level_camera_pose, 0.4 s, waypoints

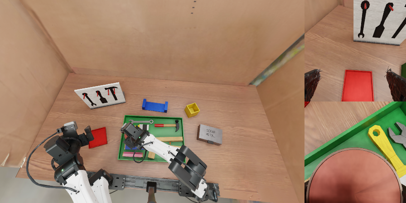R -125 839 204, -38 89 27, 58 0 82, 78. L -373 667 191, -26 56 79, 95 1 30, 97. Camera 881, 1 87 48, 100 -1 0
R469710301462589527558500582078 L407667298474556579595501530097

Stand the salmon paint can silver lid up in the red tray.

R468694303457585530559502581037 L407668298475556579596501530097
